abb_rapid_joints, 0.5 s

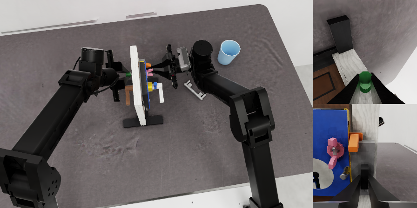R joints 11 147 102 44 -78 -2, 522 -35 119, 2 100 0, 100 -2 1, 10. L joints -20 129 106 -30 21 -107, 522 56 98, 42 -52 -74, 87 -1 50, 15. Camera 149 -6 747, 35 -4 -94, -14 -99 -1
T_ROB_R: MoveAbsJ [10.8,146.8,102.3,43.9,-78.4,-1.9], vmax, fine, tool0;
T_ROB_R: g_MoveTo 9.7;
T_ROB_L: MoveAbsJ [-20.2,128.6,106.4,-30.2,20.7,-106.7], vmax, fine, tool0;
T_ROB_L: g_MoveTo 15.1;

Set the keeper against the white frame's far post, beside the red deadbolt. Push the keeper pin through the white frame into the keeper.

T_ROB_R: MoveAbsJ [11.4,145.9,101.3,42.1,-78.3,-3.8], vmax, fine, tool0;
T_ROB_R: g_MoveTo 0.0;
T_ROB_L: MoveAbsJ [-21.9,128.7,106.6,-29.6,19.6,-107.3], vmax, fine, tool0;
T_ROB_L: g_MoveTo 0.0;
